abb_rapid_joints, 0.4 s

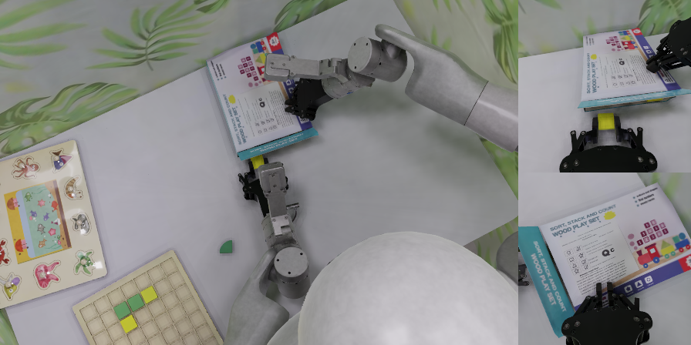R joints 39 47 -57 -86 24 39 40, 472 -155 51, 25 45 -86, 89 -45 2, 8. L joints 1 10 60 -90 -23 9 46, 390 -42 24, 88 -18 -44, -20 -98 -1, 24. Camera 120 92 1124, 23 -11 -97, -44 -90 0
T_ROB_R: MoveAbsJ [39.2,47.2,-56.6,-85.9,23.8,39.2,40.5], vmax, fine, tool0;
T_ROB_R: g_MoveTo 8.2;
T_ROB_L: MoveAbsJ [0.7,10.1,60.0,-90.1,-22.9,8.9,46.0], vmax, fine, tool0;
T_ROB_L: g_MoveTo 23.9;

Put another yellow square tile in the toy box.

T_ROB_R: MoveAbsJ [39.0,47.0,-57.2,-85.6,23.7,39.4,40.9], vmax, fine, tool0;
T_ROB_R: g_MoveTo 9.8;
T_ROB_L: MoveAbsJ [-0.1,9.3,59.7,-88.9,-23.3,8.5,45.4], vmax, fine, tool0;
T_ROB_L: g_MoveTo 13.4;
